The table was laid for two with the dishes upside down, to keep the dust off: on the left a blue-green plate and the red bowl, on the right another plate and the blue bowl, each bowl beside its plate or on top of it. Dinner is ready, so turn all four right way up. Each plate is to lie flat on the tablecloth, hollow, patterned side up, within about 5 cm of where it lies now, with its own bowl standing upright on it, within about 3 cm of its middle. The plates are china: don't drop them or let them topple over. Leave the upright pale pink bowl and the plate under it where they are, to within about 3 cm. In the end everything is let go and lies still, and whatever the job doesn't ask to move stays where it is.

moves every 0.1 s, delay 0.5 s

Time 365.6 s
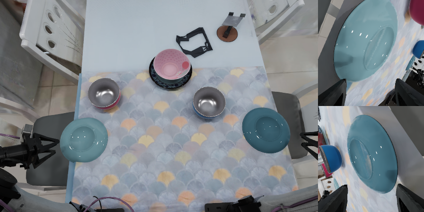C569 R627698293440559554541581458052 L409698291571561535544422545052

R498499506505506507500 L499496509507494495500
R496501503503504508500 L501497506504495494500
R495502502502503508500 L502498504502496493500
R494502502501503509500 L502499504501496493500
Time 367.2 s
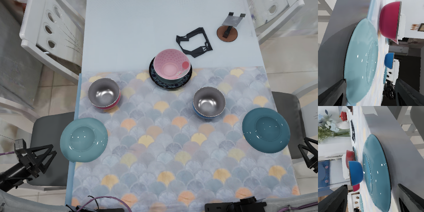C569 R629703292446528580515596477052 L407703291570527566519404519052

R483518529500492499500 L515519510
R482519530500493499500 L516517515500500503500
R487515524500495498500 L512513516501500504500
R491511518500496498500 L508510514501499504500
R496505511501498498500 L501501511502498504500
R498500508 L499494509502498504500
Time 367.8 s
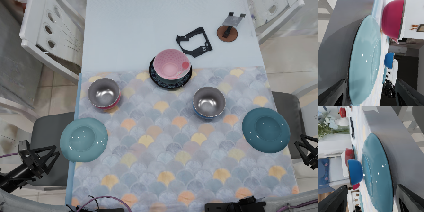C569 R626705296442528577515596477052 L409706291570526566517404520052

R500494505500500498487 L497487507502499504487
R500489504500500498487 L496482506502500505487
R499481504500500497484 L497475506503500505483
R499472504501500496491 L500470506502500504490
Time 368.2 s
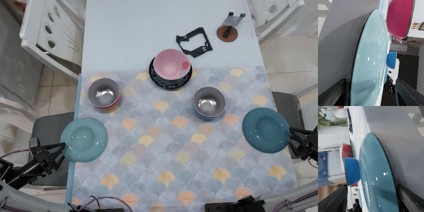C569 R620708303437527573516596478052 L415710294571526565516404521052

R496463505501499496485 L504464506501500502485
R494459507501499497489 L507461506501500501489
R490459508501499498486 L511460507500499500486
R486459508500500499491 L513460508500499499491
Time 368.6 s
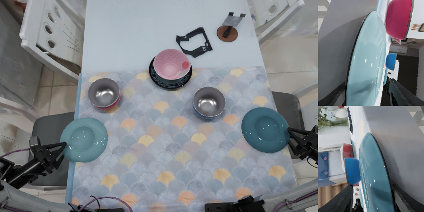C569 R619708303437527573515596477038 L415708295570527566517404521038

R483460509500501500490 L516461509500498499490
R482460510501501500495 L517462511501498499494
R482463511501501499490 L519465511501498500489
R482468511501500498491 L519470511501499501490
